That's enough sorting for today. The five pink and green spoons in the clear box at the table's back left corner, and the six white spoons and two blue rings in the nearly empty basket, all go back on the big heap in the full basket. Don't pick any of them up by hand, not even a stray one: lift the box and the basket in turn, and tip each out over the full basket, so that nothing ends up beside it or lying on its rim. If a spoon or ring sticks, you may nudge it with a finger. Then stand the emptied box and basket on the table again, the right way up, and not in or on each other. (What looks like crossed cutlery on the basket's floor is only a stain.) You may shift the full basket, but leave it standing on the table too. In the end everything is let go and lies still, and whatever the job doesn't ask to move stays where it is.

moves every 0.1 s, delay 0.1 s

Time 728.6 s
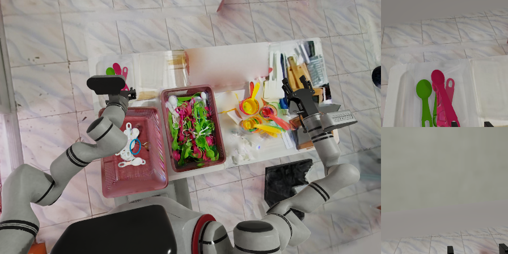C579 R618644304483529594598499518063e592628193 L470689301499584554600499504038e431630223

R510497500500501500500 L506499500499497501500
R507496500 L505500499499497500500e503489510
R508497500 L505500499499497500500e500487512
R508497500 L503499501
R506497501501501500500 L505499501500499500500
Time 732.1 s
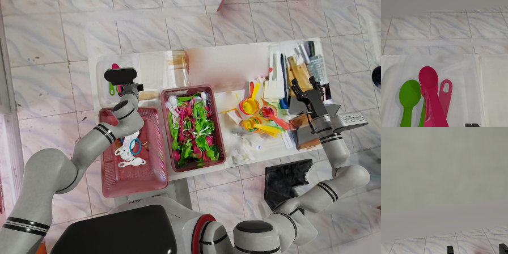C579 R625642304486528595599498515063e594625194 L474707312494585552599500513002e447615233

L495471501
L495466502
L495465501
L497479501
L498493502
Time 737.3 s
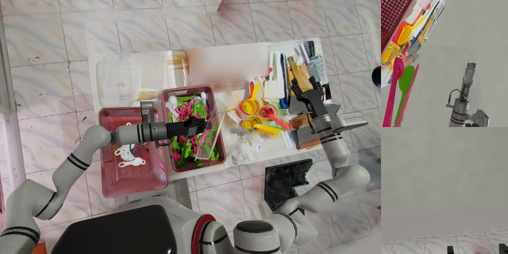C579 R625642304486528595599498515063e594625194 L543647262599499513492414550002e428639211

L487502497495496489498
L488500498495496491498
L486498496497495489498
L486502497495495489498
L493499499497497493498
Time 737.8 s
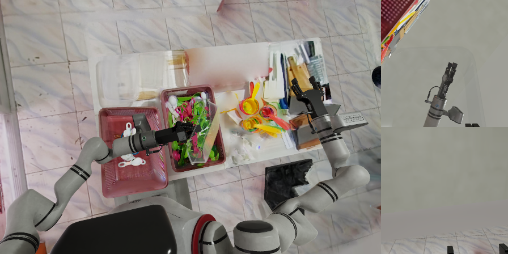C579 R625642304486528595599498515063e594625194 L535648261595480524470421554002e426643203

L494497498498498495499
L493496497499497495499
L493497497498497494499
L493496498498497494498
L493496498499497494498
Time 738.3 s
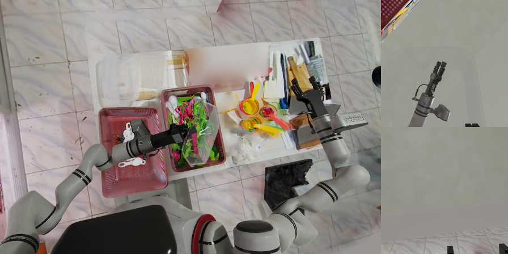C579 R625642304486528595599498515063e594625194 L531647260591472529460426554002e425643202

L493496498499497494498
L496497498498499496498
L499497499
hold
hold
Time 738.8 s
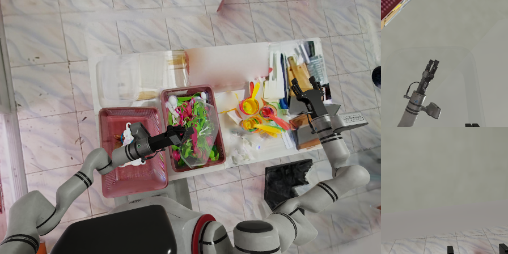C579 R625642304486528595599498515063e594625194 L529646259589467532454430554002e423642202

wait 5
L492495509502500506498
L484491517503501513498
L477494524504501518498
L476495527504501520498
L484497518503500513498
L484498517504500513498
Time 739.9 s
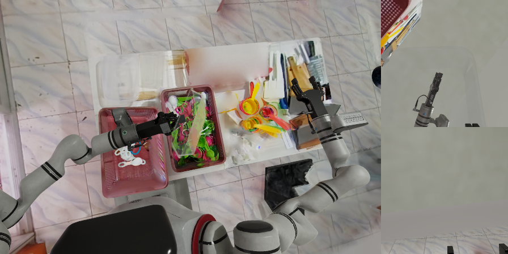C579 R625642304486528595599498515063e594625194 L521642269595486529472419552002e406633210

L480498521504501517498
L476496527506501520498
L477498526506501521498
L478500525507502521499
L478502525507502520498
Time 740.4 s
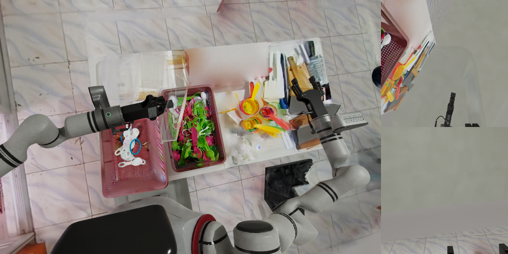C579 R625642304486528595599498515063e594625194 L511640280595513527499411546002e395612222

L478505523507501520499
L479506522507501520499
L479510522506501520498
L478513523507501520498
L479516520507501520499
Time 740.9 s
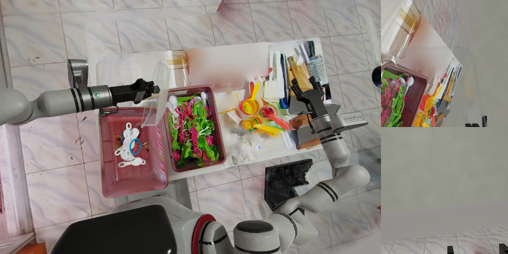C579 R625642304486528595599498515063e594625194 L500644291586543528532413537002e396588232

L481517519506501520499
L484518519507501520499
L485519518507501519498
L487521515506501519499e524484508
L489522514507501519499e527487508
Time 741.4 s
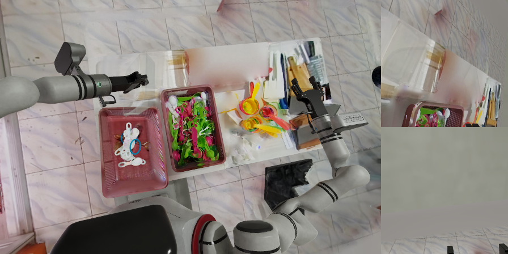C579 R625642304486528595599498515063e594625194 L491655299566568532561426529002e406573237

L490524512508503520499
L490524512507503520499
L491526511507503520498
L490528509506503520499
L490531508506504520499
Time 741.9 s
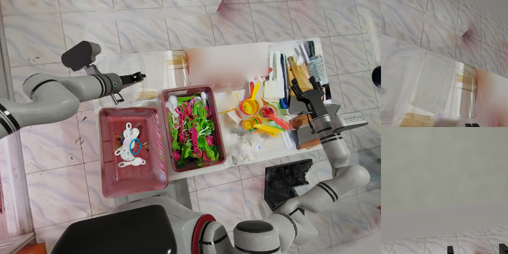C579 R625642304486528595599498515063e594625194 L485669305540583539583449522002e420571240

L489531509506503520499
L488533507505503519498
L488533507505503518498
L492524504503502512499
L493524503502502511498
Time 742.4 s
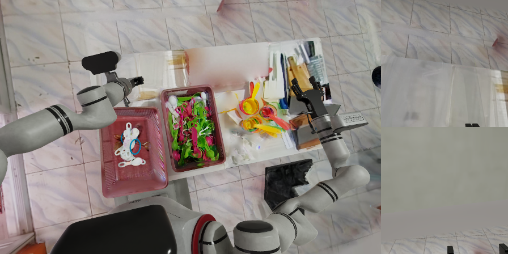C579 R625642304486528595599498515063e594625194 L479684309514588546596477516002e434582243

L489529507503501512498
L490534503503501512498e518539494
L494521500502501507498e507528496
L495519499500501505498
L493519503501500505498
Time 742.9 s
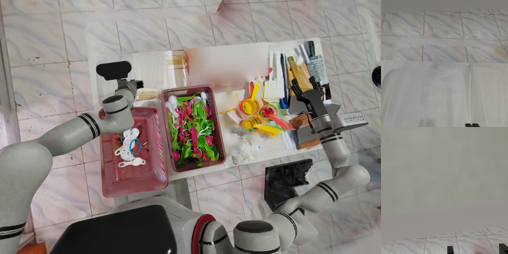C579 R625642304486528595599498515063e594625194 L475696312499586550599493513002e442595241

L496521499500500504498
L497516499501501503498e505523492
L498512500e502520493
L497511500500500502498
L498509501
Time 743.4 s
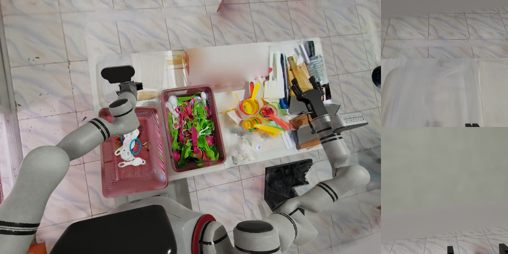C579 R625642304486528595599498515063e594625194 L473704313494586551599499513002e446605238

L501509499
L501508500
L500508500e503513493
L501507500e503512493
L498505499
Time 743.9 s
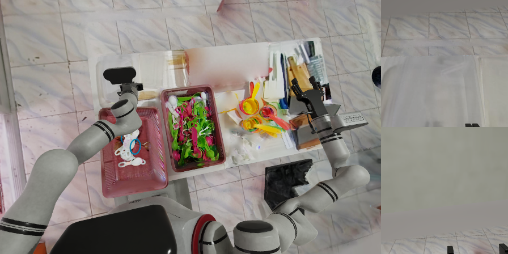C579 R625642304486528595599498515063e594625194 L473708313494585552599500512002e448610235

hold
hold
hold
L499501499500500500535
L500501499500500500535
L499499501500500501526
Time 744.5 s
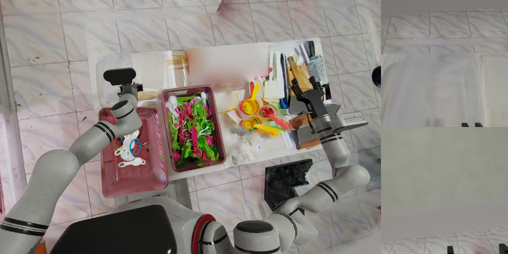C579 R625642304486528595599498515063e594625194 L473709312494586551599499513020e449611234

L498499502500500501507
hold
L501499501
L501498501
L502488496
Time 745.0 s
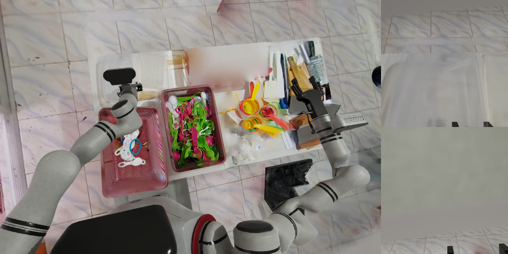C579 R625642304486528595599498515063e594625194 L473709312493586551599500513036e448610235

L501478490
L496468486496502498500
L496462482491504495500
L492460480488503493500e454474509
L490463476486503491500e455479503
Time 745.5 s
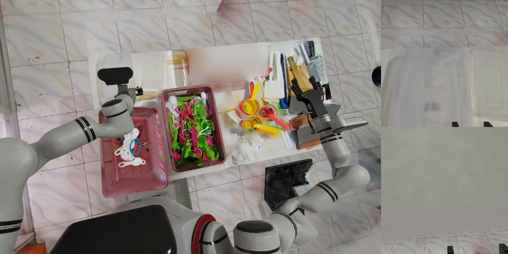C579 R625642304486528595599498515063e594625194 L475696303501591542600495508036e434599241

L483469472485503490506
L479473470485503490506
L476480472486502492500
L477486474487502492500
L481490479490502494500
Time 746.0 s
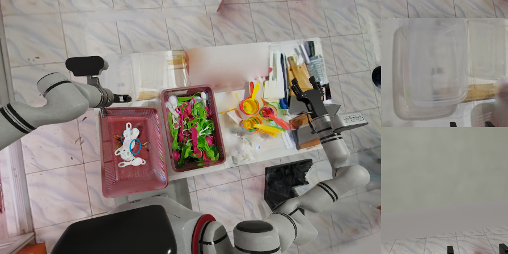C579 R625642304486528595599498515063e594625194 L467682288519597516598481503041e413592240

L480493479490502494500
L479493475489503493500
L479495478490501494500
L479497478490501494500
L477498475488503493500
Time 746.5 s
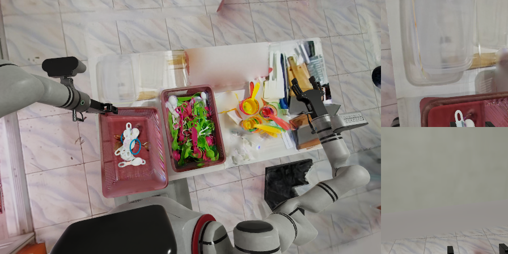C579 R625642304486528595599498515063e594625194 L457679276530595496595470502041e403592236

L479499478489502495500
L482499478490501494500
L482500476490503493500
L480503477490502495500
L491501487494501497500
